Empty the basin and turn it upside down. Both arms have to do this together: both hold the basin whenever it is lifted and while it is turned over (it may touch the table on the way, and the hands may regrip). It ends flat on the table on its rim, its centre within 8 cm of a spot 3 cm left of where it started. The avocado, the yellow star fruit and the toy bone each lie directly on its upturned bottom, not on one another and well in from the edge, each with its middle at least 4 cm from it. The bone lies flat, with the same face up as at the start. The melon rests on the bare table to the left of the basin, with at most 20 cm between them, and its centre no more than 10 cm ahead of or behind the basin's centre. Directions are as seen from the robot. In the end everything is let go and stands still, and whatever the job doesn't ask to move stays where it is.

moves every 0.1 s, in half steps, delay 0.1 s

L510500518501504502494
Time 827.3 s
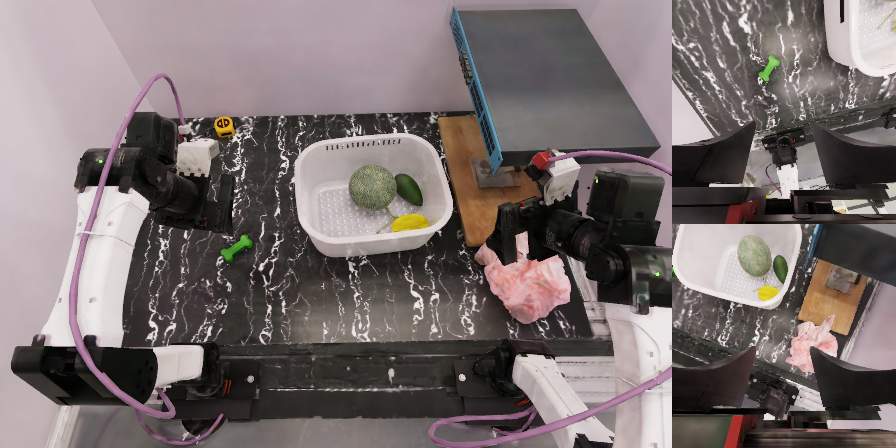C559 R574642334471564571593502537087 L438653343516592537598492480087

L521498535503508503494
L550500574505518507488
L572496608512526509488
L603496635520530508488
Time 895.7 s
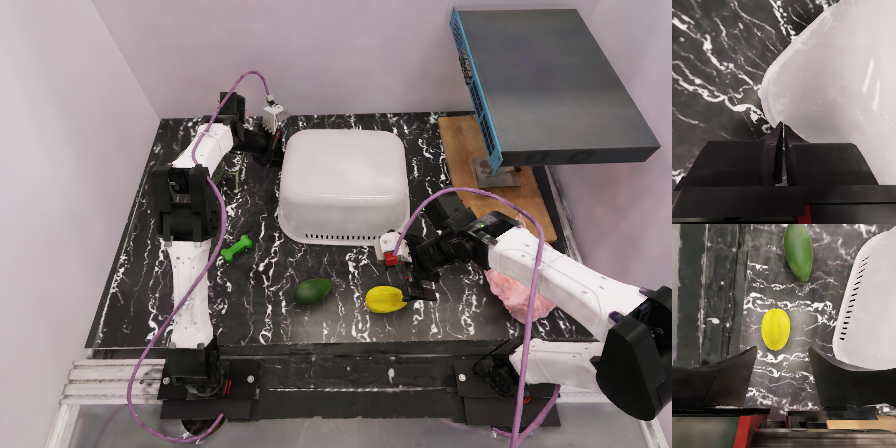C559 R529685327432573492484496599082 L465699419570564532560470426000

R494514483489494500500 L509484507510500505500
R494514483489494498500 L509484507510500505500
R497514484491494499500 L508484506510500503500
R498508488493496498500 L506486506509500501500
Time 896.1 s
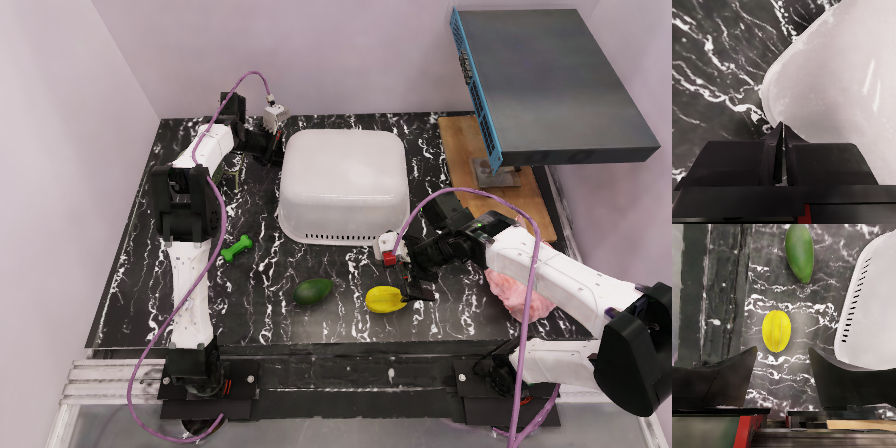C559 R529686326432573489483499599082 L465699419569564533561472426000

R501502491 L506490504506502500500
R502502493 L503494503
R502502495
hold
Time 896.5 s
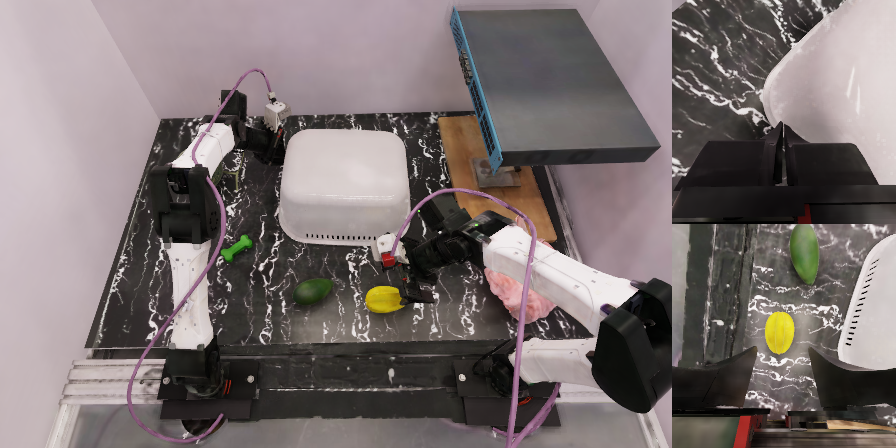C559 R528686325432572487482501598082 L466697420569564535561475425000

hold
hold
hold
hold
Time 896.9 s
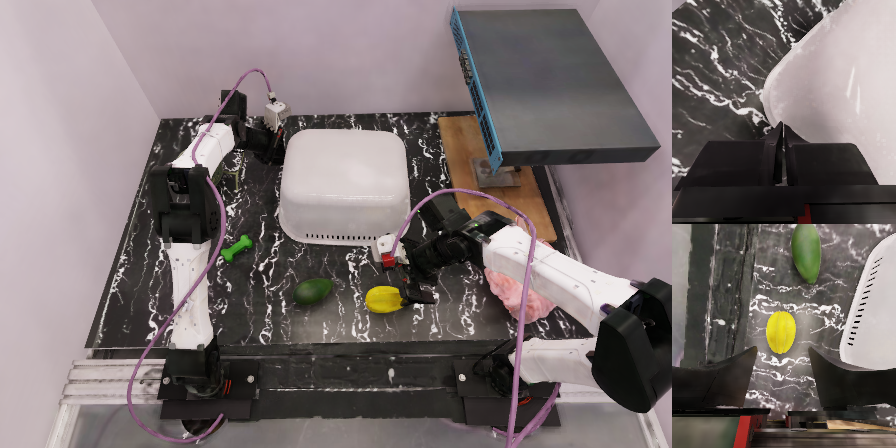C559 R528686325433573486482502598082 L466697420569564535561475425000

L510502492
L519502487
L526502482
L530502477
L524498483
L514496491
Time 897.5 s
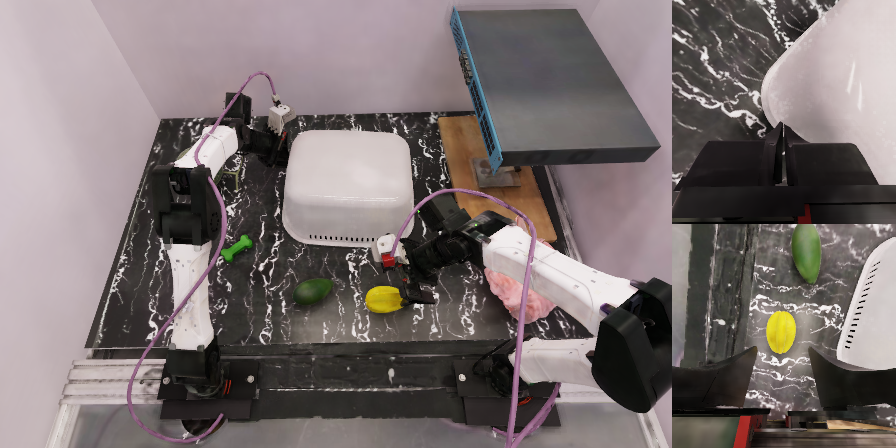C559 R528686325433573486482502598082 L469698418569564534560475424000

L496484501
L481472507
L454440502501494502540
L431412497501494504540
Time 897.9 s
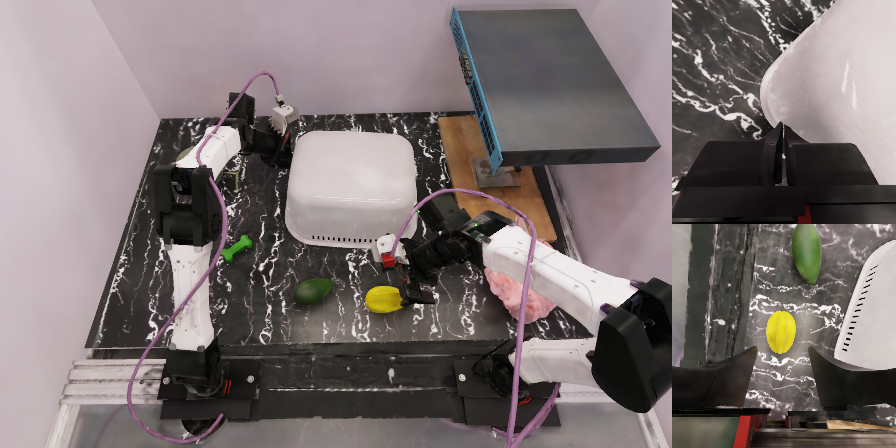C559 R528686325433573486482502598082 L471696418570563533559475424005

L398404458503494508540
L376402421507496513528
L372416378508498516524
L379436356509500518512
